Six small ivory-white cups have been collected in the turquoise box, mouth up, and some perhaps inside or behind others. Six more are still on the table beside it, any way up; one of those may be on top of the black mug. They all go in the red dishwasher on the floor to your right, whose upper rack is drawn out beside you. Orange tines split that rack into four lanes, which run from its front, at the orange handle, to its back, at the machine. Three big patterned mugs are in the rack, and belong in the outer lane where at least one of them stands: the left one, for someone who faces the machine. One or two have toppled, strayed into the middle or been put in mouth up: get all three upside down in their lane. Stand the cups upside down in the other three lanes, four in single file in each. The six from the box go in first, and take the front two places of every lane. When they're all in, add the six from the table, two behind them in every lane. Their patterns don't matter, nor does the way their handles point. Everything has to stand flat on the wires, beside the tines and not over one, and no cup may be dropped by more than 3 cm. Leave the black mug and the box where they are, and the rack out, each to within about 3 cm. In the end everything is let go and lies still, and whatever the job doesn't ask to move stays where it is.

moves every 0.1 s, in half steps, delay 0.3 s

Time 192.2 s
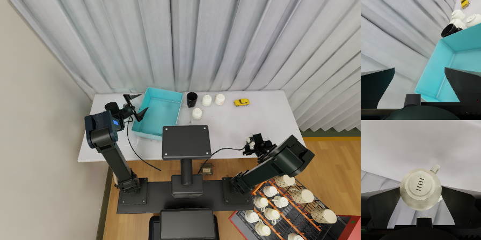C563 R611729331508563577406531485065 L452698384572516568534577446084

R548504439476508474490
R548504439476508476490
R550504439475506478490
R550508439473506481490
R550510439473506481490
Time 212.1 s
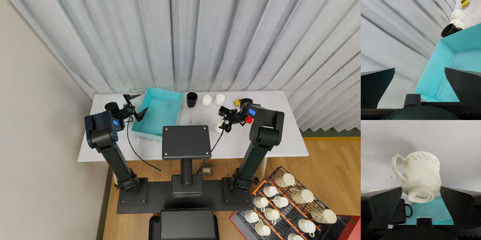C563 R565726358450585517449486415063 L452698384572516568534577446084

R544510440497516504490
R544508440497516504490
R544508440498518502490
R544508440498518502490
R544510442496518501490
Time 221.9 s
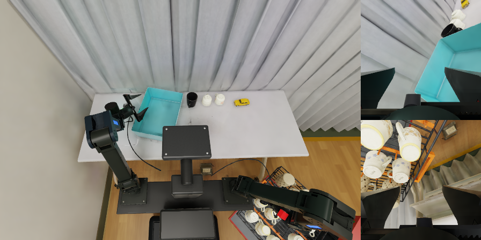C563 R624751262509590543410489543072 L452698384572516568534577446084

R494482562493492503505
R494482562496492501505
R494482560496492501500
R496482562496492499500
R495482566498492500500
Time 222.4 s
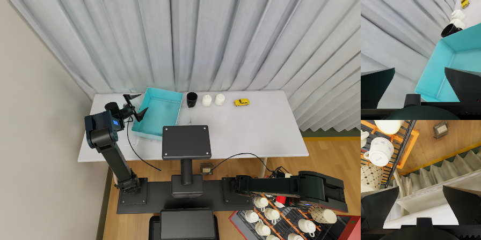C563 R620746279502590543407486533076 L452698384572516568534577446084

R496484560498494500500
R498484562498494500500
R497484566498494500500
R498484564500494498500
R500484565501494496500
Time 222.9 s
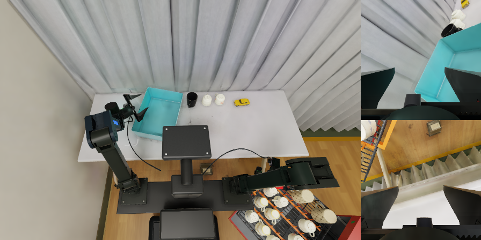C563 R617743295495591542404484524076 L452698384572516568534577446084

R499484569501494496500
R501486567501494496500
R501488567501494496500
R499488571501494496500
R496490574501494496500
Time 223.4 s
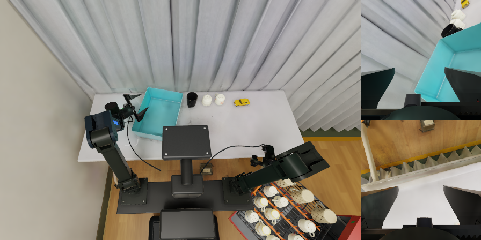C563 R612740312489591541403482514076 L452698384572516568534577446084

R496490576501494494500
R496492574501494494500
R496492574501496494500
R494492574499496492500
R494492574499496492500
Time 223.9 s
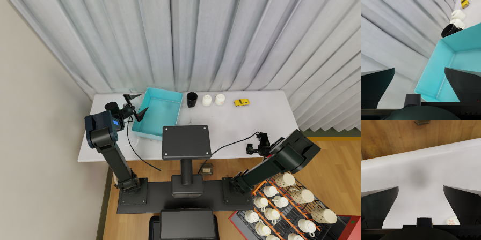C563 R608738328485590540402481506076 L452698384572516568534577446084

R494494574501496492500
R492494574501496492500
R490494575504496490500
R488492575504496490500
R487492577504496490500
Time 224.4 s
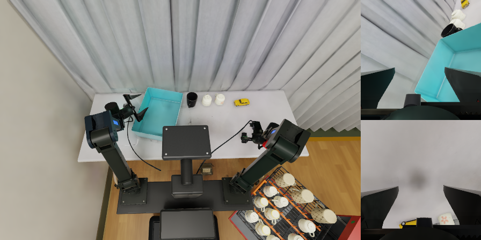C563 R602737345482590539402481499076 L452698384572516568534577446084

R487492577504498490500
R486492575504498490500
R484490574504498490500
R486490575504498490500
R484488574506498491500
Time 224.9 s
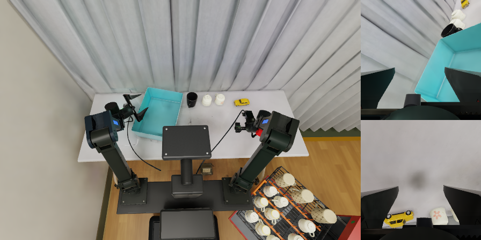C563 R595737362482590539402483492076 L452698384572516568534577446084

R484488574506498489500
R484486576506496489500
R486486577506498489500
R486486577506498489500
R484484576506498489500
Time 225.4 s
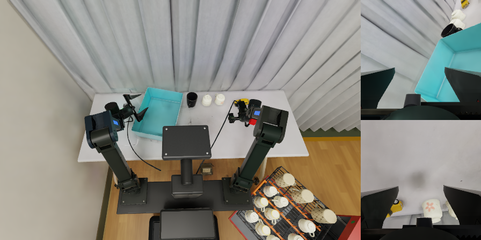C563 R588735378482590540402487486076 L452698384572516568534577446084

R484484576508498489500
R484484576508498489500
R484484576508498489500
R484482576508498489500
R486484571508500491500
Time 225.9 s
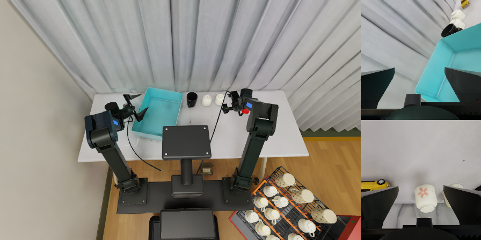C563 R580732397483589543402491480076 L452698384572516568534577446084

R490488561508500491500
R494490550506502491500
R501492533505502493500
R501492529505502493500
R501492533505502493500
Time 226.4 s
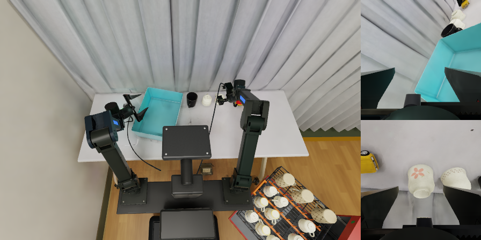C563 R575730409484588544403495476076 L452698384572516568534577446084

R500492535507502493500
R499492528507502493500
R504492527505502493500
R506492527505504493500
R504492527505502493500
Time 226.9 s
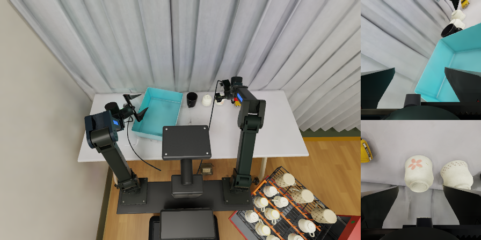C563 R573730413484588545403496474076 L452698384572516568534577446084

R502494527505502493500
R505494521505502495500
R508494515505504495500
R510494514505504495500
R510494514507504495500
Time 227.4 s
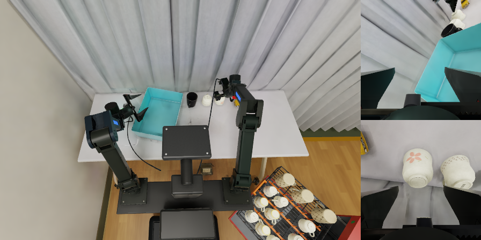C563 R572730416485588545404497473076 L452698384572516568534577446084

R510492514507504495500
R510492514507504495500
R508494511505504495500
R505496507
R503496505
R499498504
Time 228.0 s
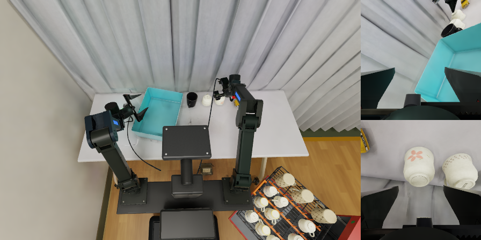C563 R573729417487587547403499475076 L452698384572516568534577446084

R500498502
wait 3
R499522506
R498546512
R496556510
R497550506
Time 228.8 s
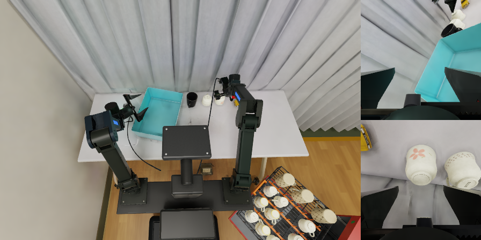C563 R573729418488587548403500476076 L452698384572516568534577446084

R499532508
R498524510
R499516504
R500510500
R500504498500500500460
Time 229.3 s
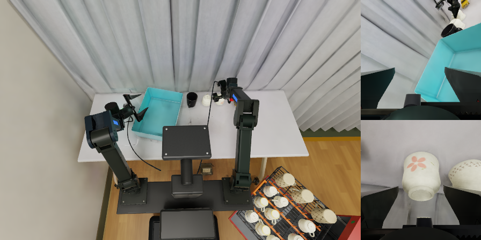C563 R572740420488587548403500476076 L452698384572516568534577446084

R500504498500500500460
R500506498498500500460
R501506496498498502460
R501504496498498502460
R499504496
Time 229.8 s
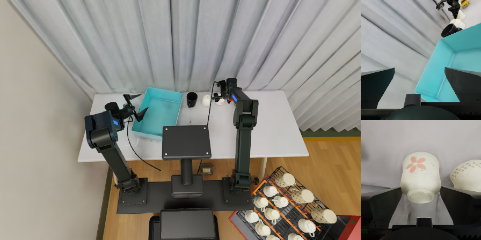C563 R572740421488587548403500476062 L452698384572516568534577446084

R496458497
R499412496
R498422500
R500448512508500499490
R501486506
R502496500
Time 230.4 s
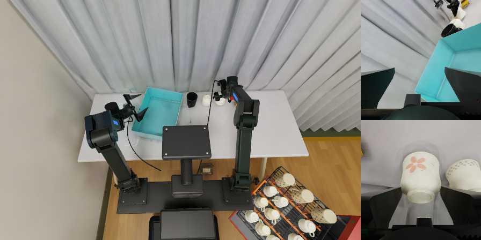C563 R572731420487588546403499475062 L452698384572516568534577446084

R502492502
R503492505
R503490507
R501490504
R499492504
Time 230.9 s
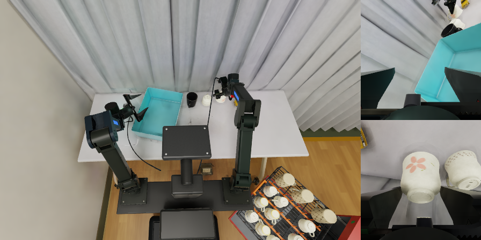C563 R572730420487588547403500475062 L452698384572516568534577446084

R500494502
hold
hold
hold
hold
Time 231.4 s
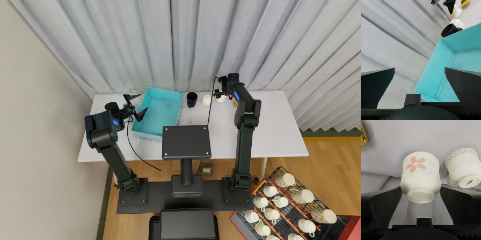C563 R572729420488587548403500475062 L452698384572516568534577446084

hold
R508488489498498502490
R516474478496498501490
R527476456493496503490
R536488441491494503490
R537498435491492505490
R535502433491492505490
